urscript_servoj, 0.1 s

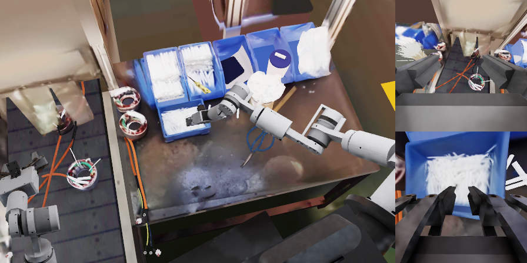R joints 140 -92 -101 -43 13 63 40, 709 -114 60, 39 17 -91, -18 -95 -26, 23. L joints 59 83 -91 -117 1 98 -17, 700 478 388, 76 0 -65, -3 -100 -3, 74. Torso joints 44. Base. Camera 108 181 1506, 35 -18 -92, -46 -89 0
servoj([2.4393, -1.6084, -1.7572, -0.7459, 0.2253, 1.1038, 0.7056]) # right
rq_move(176) # right
servoj([1.0295, 1.4444, -1.5951, -2.0432, 0.0157, 1.7191, -0.2909]) # left
rq_move(0) # left
set_torso([0.044])
set_base([0.000, 0.000, 0.0000])

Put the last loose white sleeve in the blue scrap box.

servoj([2.4335, -1.6054, -1.7560, -0.8241, 0.2238, 1.1752, 0.7142]) # right
rq_move(168) # right
set_base([0.000, 0.000, 0.0004])
